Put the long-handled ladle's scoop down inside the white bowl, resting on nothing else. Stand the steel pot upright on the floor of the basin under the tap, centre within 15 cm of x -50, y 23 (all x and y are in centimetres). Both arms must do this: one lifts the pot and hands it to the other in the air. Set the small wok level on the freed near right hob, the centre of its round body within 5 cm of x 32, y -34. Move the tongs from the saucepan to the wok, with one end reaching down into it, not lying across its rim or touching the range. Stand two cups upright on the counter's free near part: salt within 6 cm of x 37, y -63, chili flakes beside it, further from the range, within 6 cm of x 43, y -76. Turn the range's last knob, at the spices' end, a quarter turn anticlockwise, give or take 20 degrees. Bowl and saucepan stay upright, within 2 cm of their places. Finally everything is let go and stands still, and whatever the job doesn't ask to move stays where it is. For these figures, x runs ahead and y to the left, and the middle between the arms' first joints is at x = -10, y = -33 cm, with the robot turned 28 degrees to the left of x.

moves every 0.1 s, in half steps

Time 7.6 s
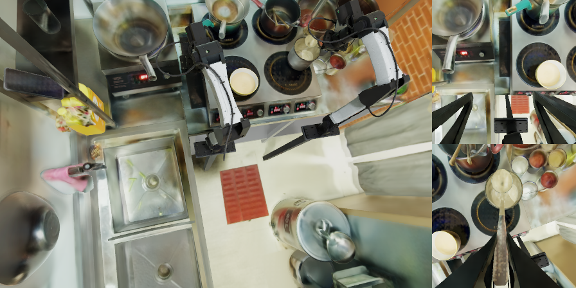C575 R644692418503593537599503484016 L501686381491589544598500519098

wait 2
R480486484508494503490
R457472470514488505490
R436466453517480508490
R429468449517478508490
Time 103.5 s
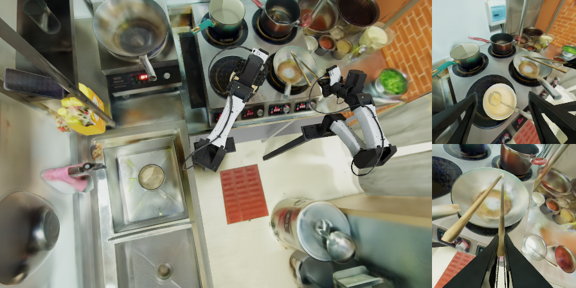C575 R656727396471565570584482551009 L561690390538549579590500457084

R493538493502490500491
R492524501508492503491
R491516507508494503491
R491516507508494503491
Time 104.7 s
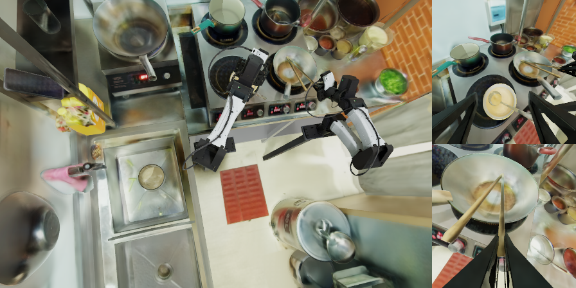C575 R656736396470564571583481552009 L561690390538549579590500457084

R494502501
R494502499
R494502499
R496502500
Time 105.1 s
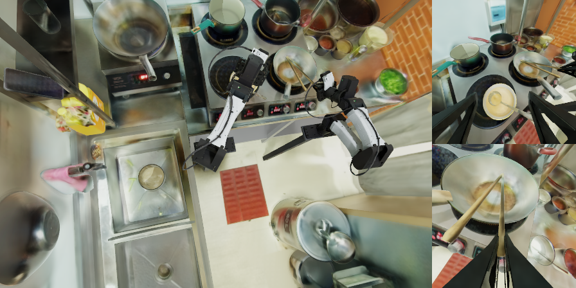C575 R656736396469563571583481553009 L561690390538549579590500457084

hold
hold
hold
hold
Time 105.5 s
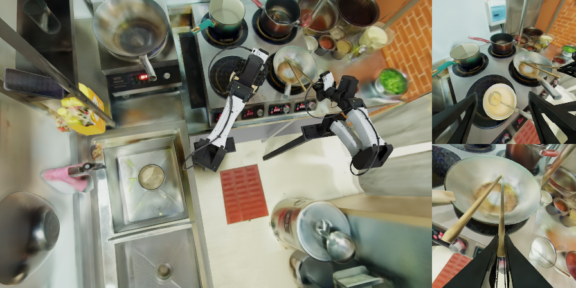C575 R655736396468563571582481554009 L561690390538549579590500457084

hold
hold
R504502502498498496491
R506506503497496492491
R506506503497496492491
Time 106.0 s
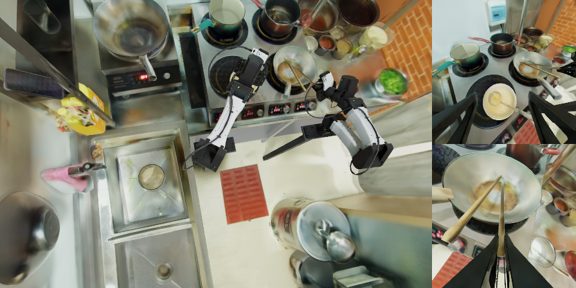C575 R655737396468565570581480555009 L561690390538549579590500457084

R502500502498496496491
R500492504502498498525
R500490504502500498525
R500492504502500500519
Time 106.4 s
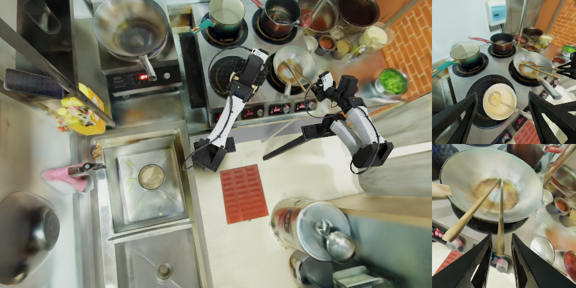C575 R656738396469565569580479556033 L561690390538549579590500457084

R500492502
R500492502
R500492502
R502492502
R502494502
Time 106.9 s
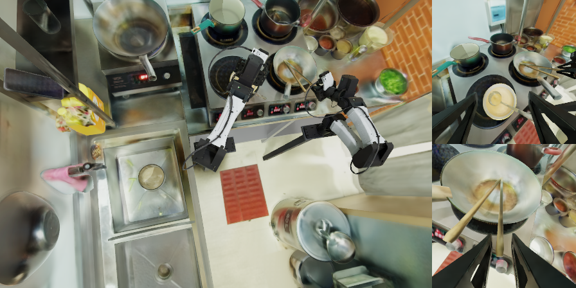C575 R656737396469565570580479556033 L561690390538549579590500457084

R503490492
R506486482
R511482475
R511484471
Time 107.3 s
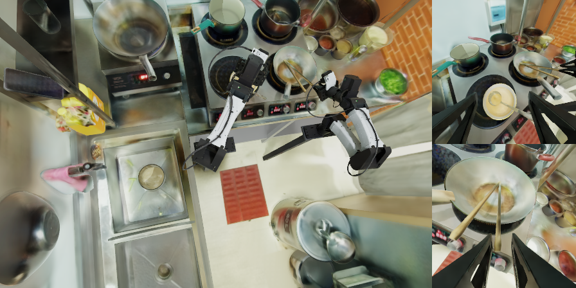C575 R657733395469562572581477554033 L561690390538549579590500457084

R510488465492498499500
R508490463492496499500
R506470462492496499500
R506452464492496499500
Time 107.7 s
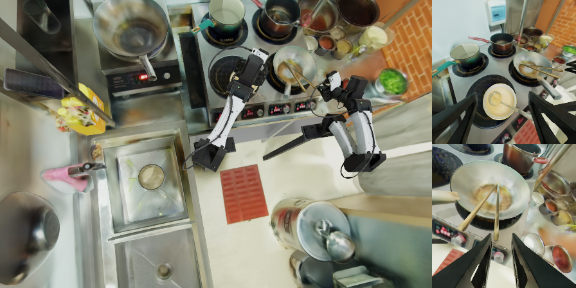C575 R659727392470562572581476554033 L561690390538549579590500457084

R501430470492496501500
R499422474492496501500
R496438476488496501500
R496454478486496501500
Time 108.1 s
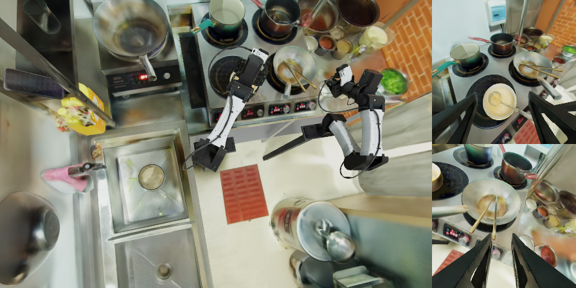C575 R659711390470561574580475554033 L561690390538549579590500457084

R498486480486496501500
R500506482486498501500
R497520486488498501500
R497518488490498501500
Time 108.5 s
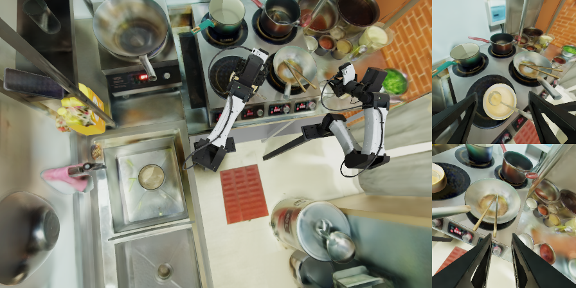C575 R660709389470563572580476555033 L561690390538549579590500457084

R497514492492498501500
R497512494494498501500
R497510494
R498506496
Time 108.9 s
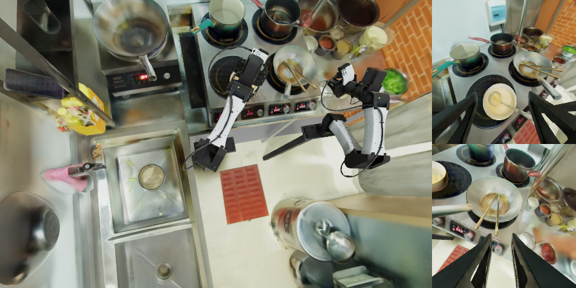C575 R659710388469564570580478556033 L561690390538549579590500457084

R498506498
R500504500
hold
R500504500
R500504500
R500504500
R500504500
R502504500
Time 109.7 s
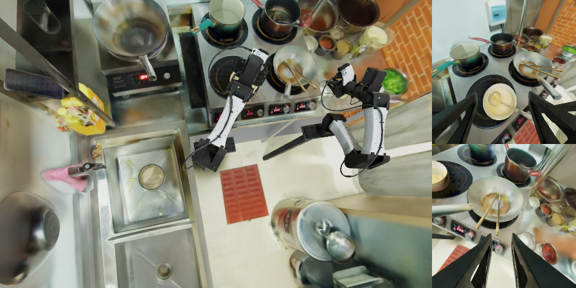C575 R659710388468565569580478556033 L561690390538549579590500457084

hold
hold
hold
hold
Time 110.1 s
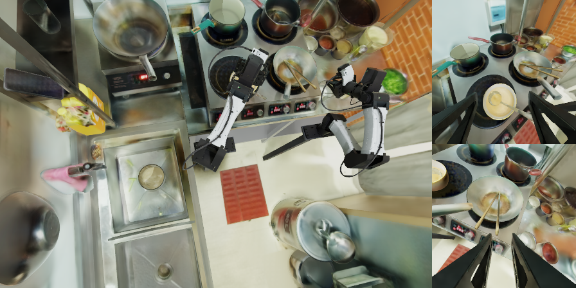C575 R659710388469565569580478556033 L561690390538549579590500457084

hold
hold
hold
hold
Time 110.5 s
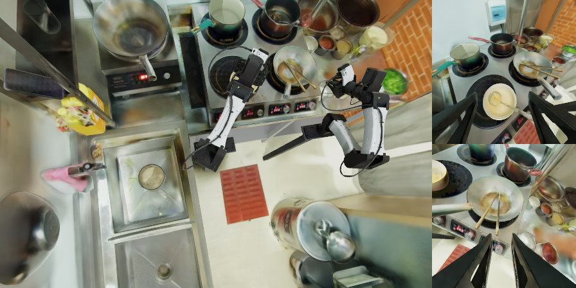C575 R659710388469565569580478556033 L561690390538549579590500457084

hold
hold
hold
hold
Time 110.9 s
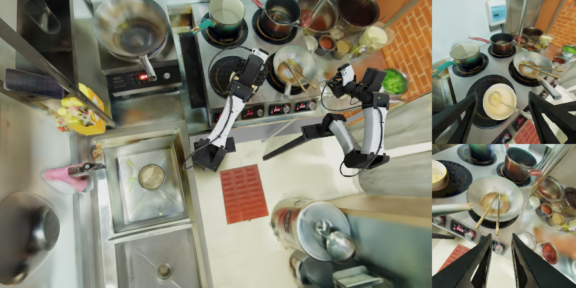C575 R659710388469565569580478556033 L561690390538549579590500457084

hold
hold
hold
hold
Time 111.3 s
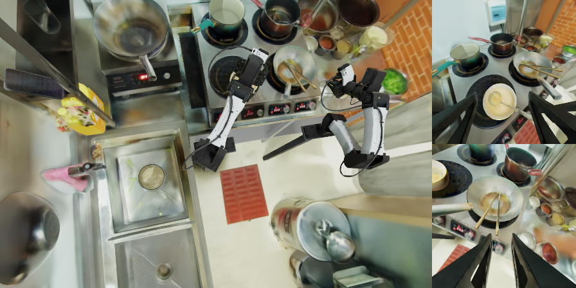C575 R659710388469565569580478556033 L561690390538549579590500457084

done
